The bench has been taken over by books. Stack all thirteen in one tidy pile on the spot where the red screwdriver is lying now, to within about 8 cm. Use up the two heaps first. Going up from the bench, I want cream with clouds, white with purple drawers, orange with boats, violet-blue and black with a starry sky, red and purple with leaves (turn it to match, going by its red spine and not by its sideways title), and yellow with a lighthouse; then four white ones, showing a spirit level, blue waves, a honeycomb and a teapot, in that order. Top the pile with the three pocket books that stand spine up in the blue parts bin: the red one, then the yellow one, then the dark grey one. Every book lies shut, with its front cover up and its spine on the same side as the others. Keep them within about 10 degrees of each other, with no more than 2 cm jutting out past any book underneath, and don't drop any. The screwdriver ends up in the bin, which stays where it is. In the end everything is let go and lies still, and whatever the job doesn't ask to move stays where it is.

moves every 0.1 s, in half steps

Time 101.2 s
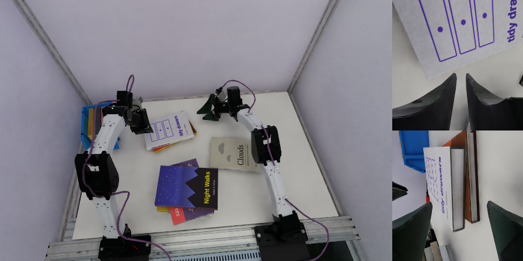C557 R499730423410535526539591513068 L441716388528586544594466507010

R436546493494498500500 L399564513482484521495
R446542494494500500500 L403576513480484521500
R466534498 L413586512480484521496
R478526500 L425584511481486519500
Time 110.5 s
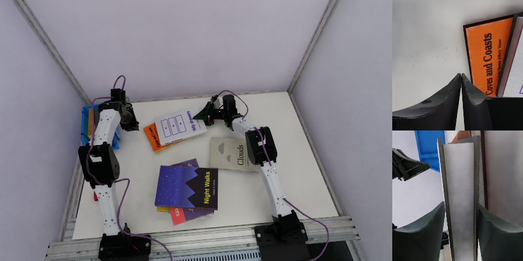C557 R493733419405521524522597502034 L424727398505591541594482529000

R499436518509504513466 L516500499502506496500
R499430518509504509468 L512498499
R499424518510504507469 L506496500
R499414518510504507469 L500492502
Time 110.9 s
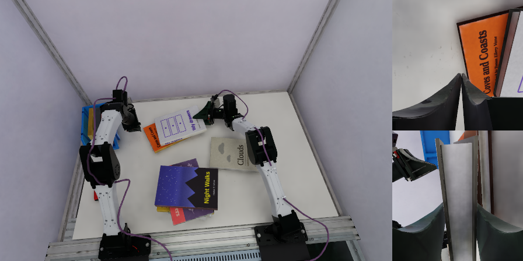C557 R493732419405520523521598501032 L426728397508591541594480526000

R499408518510504507490 L498492502
R499412518510504507490 L498496500
R499414518512506507490 L498498500
R499418520512506507471
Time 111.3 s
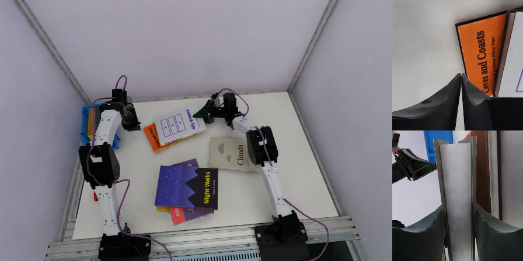C557 R493729419405520523521598500030 L426727398508590542595480526000

R499414520512506507472 L498502498
R499410520512506507472 L498504500
R499404520514504507490 L498502500
R499406520514504507490 L498502500
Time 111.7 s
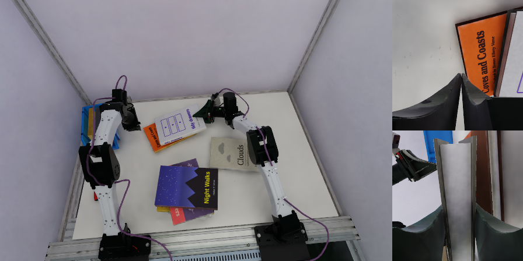C557 R493729419405521523521598498030 L426727398508590542595480526000

R499408520515504509490
R497408520517504509490
R497410520517504509490
R497410520517504509490
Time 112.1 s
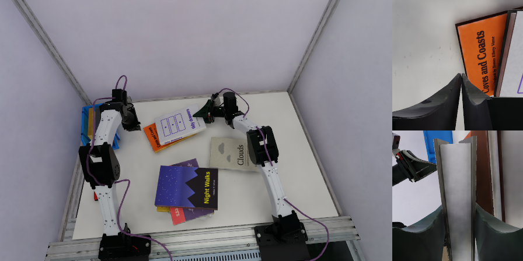C557 R493728419405521523522598498029 L426727398508590542595480526000

R499410520517504509490
R497412520517504509490
R497418516517502509490
R497430512515500509490
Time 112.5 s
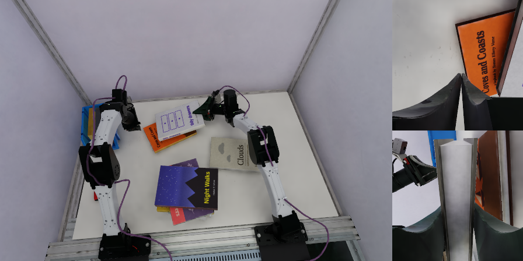C557 R493723422406521527521598499029 L426727398508590542595480526000

R496446502514496507490
R496462498512494507490
R496478496510494505490
R498490494506494504490
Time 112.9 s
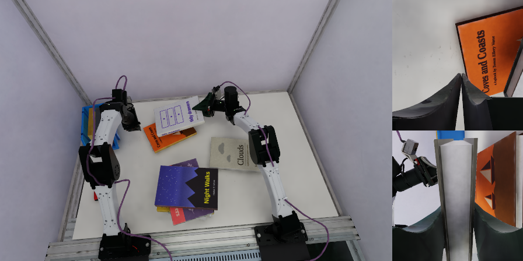C557 R493718423406517529519598503029 L426727397508591542594480526000

R499498492504494502490
R499502492
R498504496
R500506498
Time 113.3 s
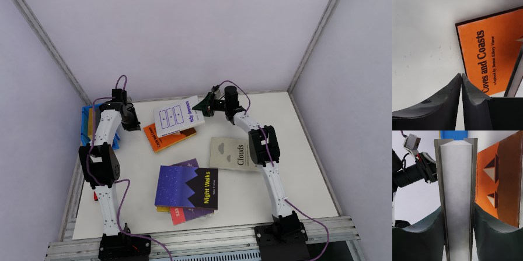C557 R493716422405515526517598505029 L426727398508590542595480526000

R500508500 L498504500
R500508500 L498504500
R500508502 L498504500
R500508502 L500504500
R502508502
R502508502
R525498488496502498490
R550488472494502498490 L498504500
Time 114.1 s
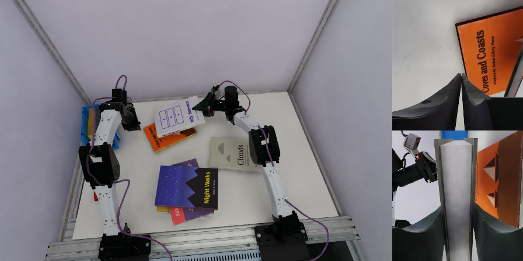C557 R493717421405516526518598504029 L426727398508590542595480526000

R550488472494502498490
R563486464
R565488461502500500490
R572506443498500500490
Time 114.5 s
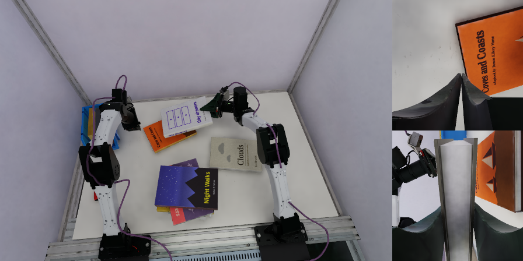C557 R504714417406517530519598501029 L426727398508590542595480526000

R552512450
R552516450498496502490
R556518448498498504490
R569524437496500504490
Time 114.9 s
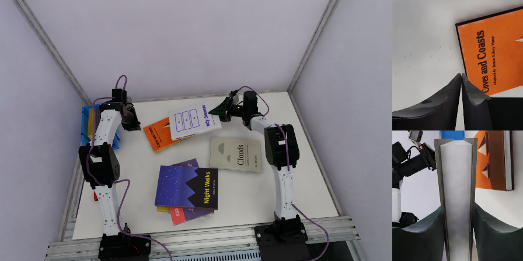C557 R514715412407518532518598500029 L426727398508590542595480526000

R550520444496496504490
R552514446498498504490
R556514446498502506490
R567522433496504506490
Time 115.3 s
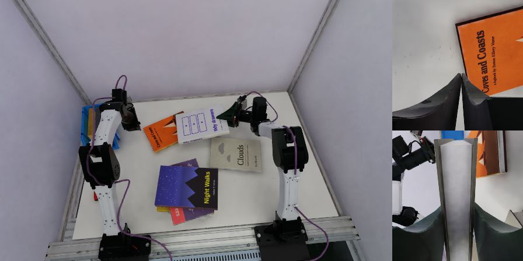C557 R523715405408516535517599500029 L426727398508590542595480526000

R548522443494500506490
R552520446494502506490
R554522444493504508490
R563528428489506507490
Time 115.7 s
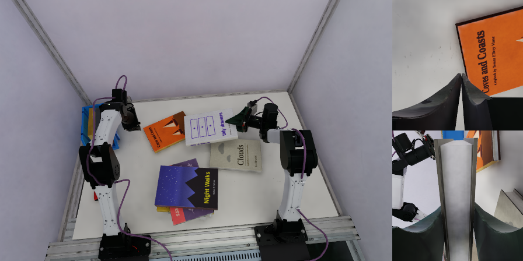C557 R534715399409513540515599501029 L426727398508591542595480526000

R545526439487502507490
R548524441489504507490
R553524440491506507490
R563532428487508509490
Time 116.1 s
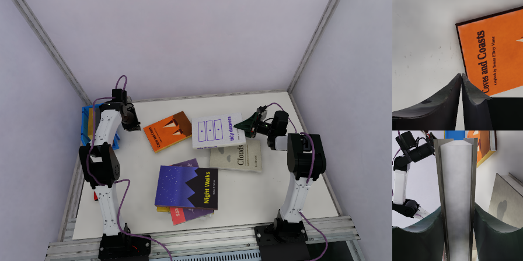C557 R543715392411511545513599502029 L426727398508591542595480526000

R543532437485504509490
R546532441487504507490
R551534440487506507490
R553538430487508507490
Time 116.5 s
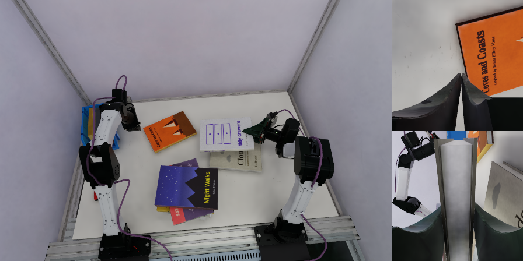C557 R552715385414508550511599504029 L426727398508591542595480526000

R541538435485504507490
R536542446485504507490
R525546454483504507490
R519552453483502507490
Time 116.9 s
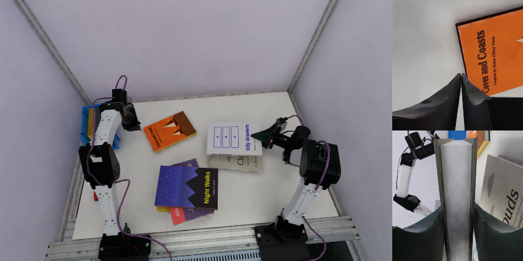C557 R560716380416506554511599506029 L426727398508591542595480526000

R515554455479502507490
R511550461481502507490
R509550465481502507490
R505550464479502507490
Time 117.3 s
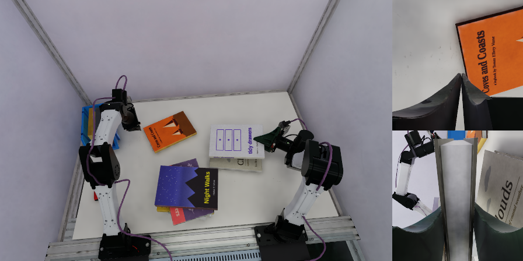C557 R563717377417505555511599507029 L426727398508591542595480526000

R506552466479502509490
R506552466477502508490
R504552466477502508490
R500552470475500508490
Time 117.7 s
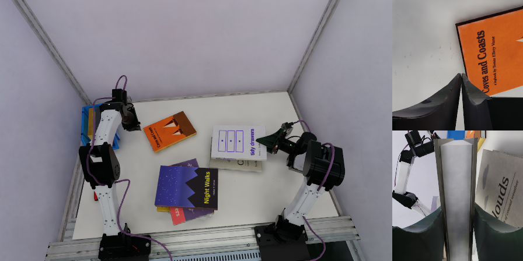C557 R565717376417505556512599509029 L426727398508591542595480526000

R494552473475500508490
R490550475475500510490
R490550475473500510490
R492550475473500510490
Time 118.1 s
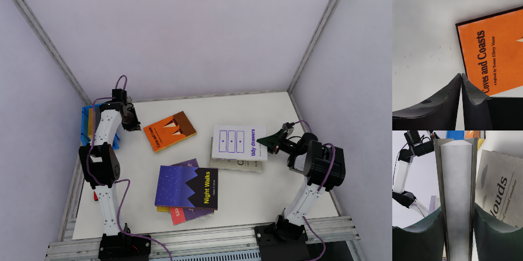C557 R566717375418504556513599511029 L426727398508591542595480526000

R492552477469500512490
R493548479471500510490
R495540486475500508490
R497532492483500507490
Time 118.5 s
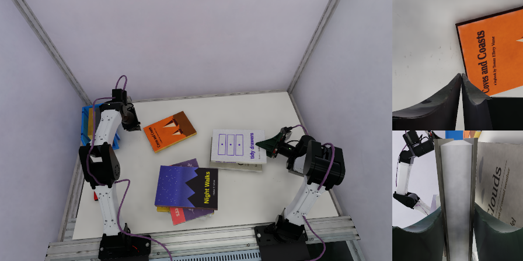C557 R565722373417507556509600501029 L426727398508591542595480526000

R498518496490500503490
R500508500
hold
R502494502
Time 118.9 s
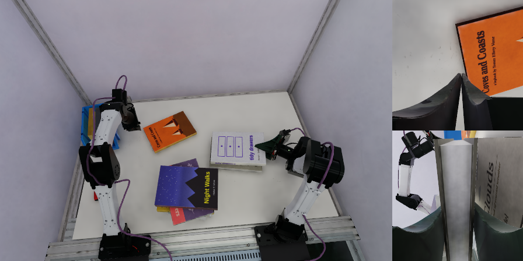C557 R565725372417508555507600496029 L426727398508590542595480526000

R500492502
R500492502
R500492502
R502492502
R502492502
R502492502
R500494502
R502506502
R502518502
R502528502
R500536502
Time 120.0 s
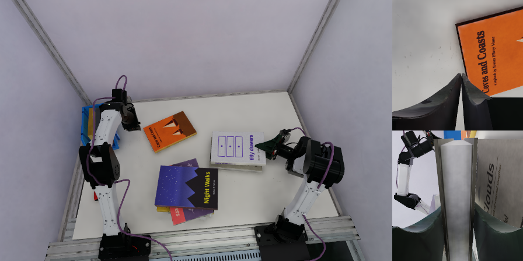C557 R565725372417508555508600499029 L426727398508590542595480526000

R500544500
R500546500
R502536500
R502526500
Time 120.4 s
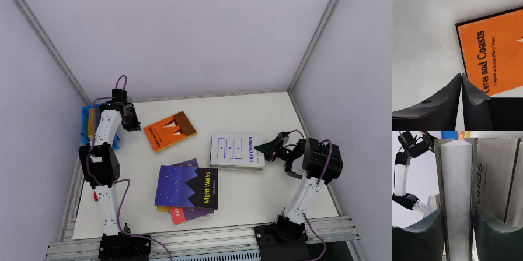C557 R565729372417508555508600498029 L426727398508590542595480526000

R502518502502500500519
R500514502502500500519
R500516500500500500518
R500516500
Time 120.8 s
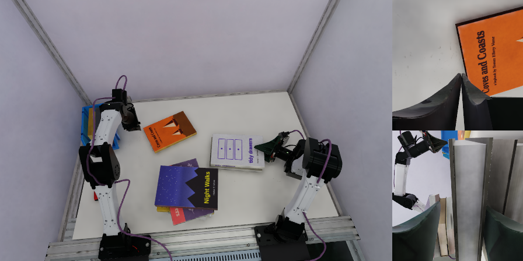C557 R565730372417507555508600498047 L426727398508590542595480526000

R500512500
R500512502
R500512502
R500510502497504486516
